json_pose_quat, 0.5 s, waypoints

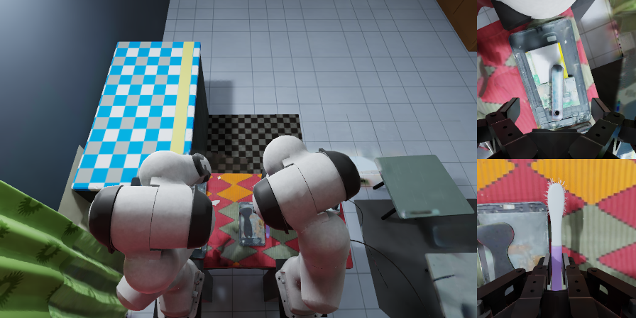R 230 -118 56, 1 -1 -100, -3 -100 1, 13. L 179 185 96, 0 0 -100, 37 93 0, 85. Camera -118 20 1156, 49 -2 -87, -1 -100 1
{"right": {"position": [0.230, -0.118, 0.056], "rotation": [0.007, 1.000, -0.014, 0.004], "gripper": 0.013}, "left": {"position": [0.179, 0.185, 0.096], "rotation": [0.001, -0.190, -0.982, 0.002], "gripper": 0.085}}

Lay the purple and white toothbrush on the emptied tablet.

{"right": {"position": [0.211, -0.076, 0.048], "rotation": [0.000, 1.000, 0.001, 0.000], "gripper": 0.000}, "left": {"position": [0.179, 0.186, 0.097], "rotation": [0.000, -0.192, -0.981, 0.000]}}
